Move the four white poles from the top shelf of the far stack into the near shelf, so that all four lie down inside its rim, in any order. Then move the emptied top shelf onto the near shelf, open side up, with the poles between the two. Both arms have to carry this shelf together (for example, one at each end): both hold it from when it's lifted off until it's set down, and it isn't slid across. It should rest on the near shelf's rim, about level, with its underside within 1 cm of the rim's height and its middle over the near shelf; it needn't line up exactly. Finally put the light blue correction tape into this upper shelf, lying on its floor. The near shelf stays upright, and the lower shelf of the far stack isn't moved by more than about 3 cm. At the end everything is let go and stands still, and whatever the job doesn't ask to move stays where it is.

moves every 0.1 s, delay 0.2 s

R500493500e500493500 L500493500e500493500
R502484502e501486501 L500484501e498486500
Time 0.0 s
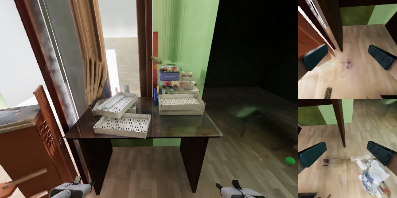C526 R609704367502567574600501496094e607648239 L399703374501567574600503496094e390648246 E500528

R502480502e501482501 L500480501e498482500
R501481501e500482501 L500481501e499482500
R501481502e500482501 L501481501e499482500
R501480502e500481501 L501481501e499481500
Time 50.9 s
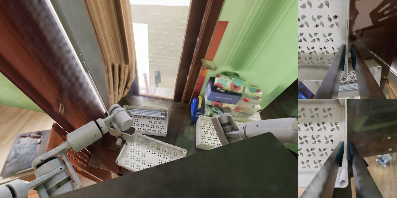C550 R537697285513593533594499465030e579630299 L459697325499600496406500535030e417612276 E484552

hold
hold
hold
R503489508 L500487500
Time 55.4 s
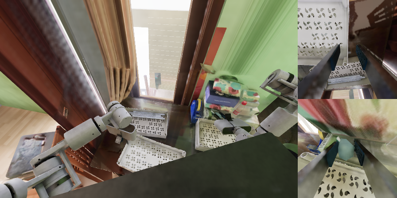C550 R611692372495551586600500506035e633590326 L459691325499600496406500535036e416611276 E484552

R500499500500500500495
R500500500500500500495
R500500500500500500495
R500499500500500500506
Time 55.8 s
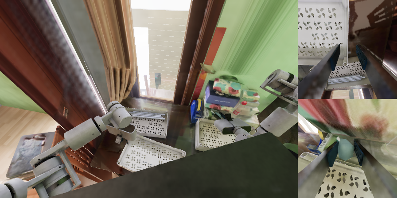C550 R611692372495551586600500506034e633590326 L459691325499600496406500535036e416611276 E484552

hold
hold
R498490493
R496480487
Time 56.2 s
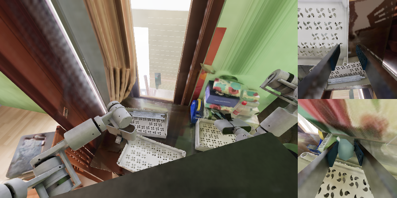C550 R611692372495551586600500506034e633589326 L459691325499600496406500535036e416611276 E484552

R478481477500494499500
R461486467499488499500e506503495
R451494463498484500500e503509494
R450499464498483500500
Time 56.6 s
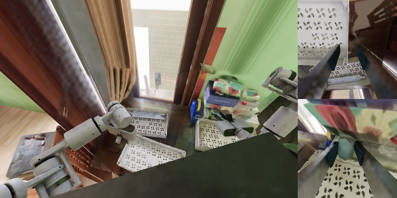C550 R602685362488551585599498515034e633589327 L459691325499600496406500535036e416611277 E484552

R446502463499482499500
R446502463499482499500
R446501463498482500500e485512501
R446501463498482500500e486510501
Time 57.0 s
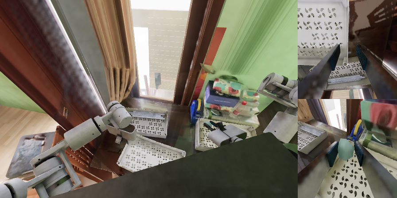C550 R577685346465553577590498543034e628594327 L459691325499600496406500535036e416611277 E484552

R447501463498482499500
R447501463498482499500
R446501463498482500500
R446501463498482500500
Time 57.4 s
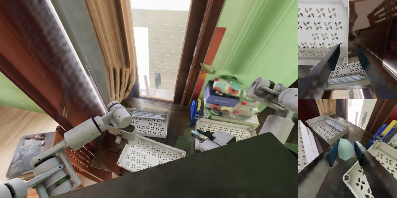C550 R557686332449556565578498563034e620598328 L459691325499600496406500535036e416611276 E484552

R446501463499482500500e476506503
R447501463499482499500e476504502
R447500463498482499500
R447500463498482499500
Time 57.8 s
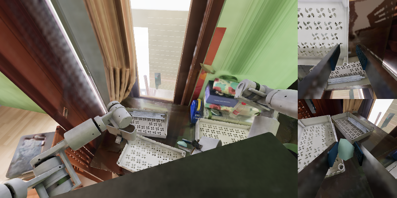C550 R532687315433558546555499583034e606601330 L459691325499600496406500535036e416611276 E484552

R450509466499483500500
R453518467499484500500
R473531480499491500500
R491541493e505525483
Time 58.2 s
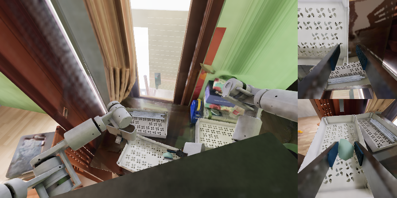C550 R512692302424559528534500594034e596605329 L459691325499600496406500535036e416611276 E484552

R500533498e511520486
R501520499
R500508499
R500502499
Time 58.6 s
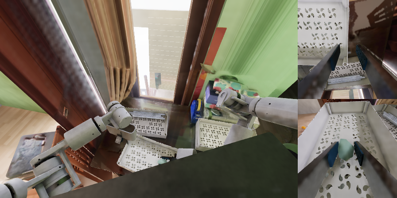C550 R511704301424559527533500594034e594610325 L459691325499600496406500535036e416611276 E484552

hold
hold
hold
R500499500500499500522
R500500500500499500522
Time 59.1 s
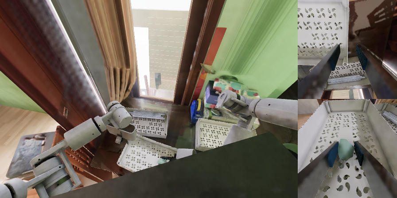C550 R511705301424559527534500594034e594611325 L459691325499600496406500535036e416611276 E484552

R500500500500500500514
hold
hold
hold
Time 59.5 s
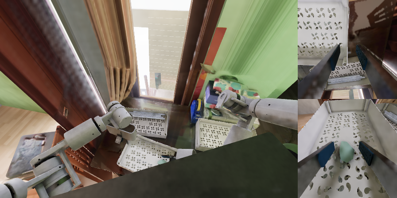C550 R511705301424559527533500594056e594610326 L459691325499600496406500535036e416611276 E484552

hold
R500486500
R500472501
R507462499
R513457497
R518464496
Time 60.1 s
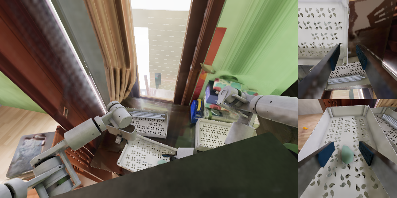C550 R512692300424559526533501594056e596605329 L459691325499600496406500535036e416611276 E484552

R520473495e520487504
R512487497e514493500
R504496500
hold
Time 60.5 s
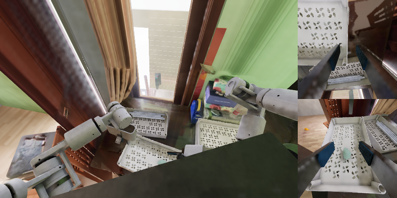C550 R519684298424559526533501594056e600601331 L459692325499600496406500535036e416611276 E484552

hold
hold
hold
hold
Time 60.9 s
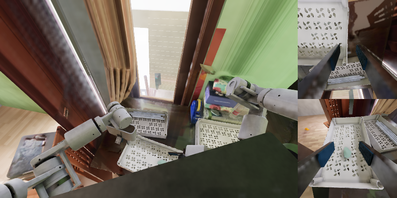C550 R519684298424559526533501594056e601601331 L459692325499600496406500535036e416611276 E484552

hold
hold
hold
hold
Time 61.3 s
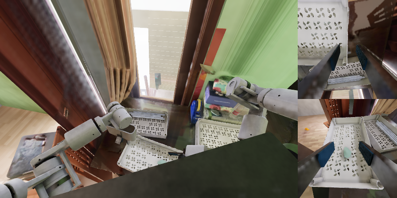C550 R519684298424559526533501594056e601601331 L459692325499600496406500535036e416611276 E484552

hold
hold
hold
hold
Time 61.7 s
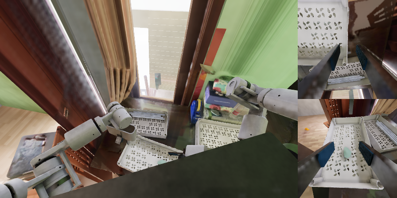C550 R519684298424559526533501594056e601601331 L459692325499600496406500535036e416611276 E484552

done
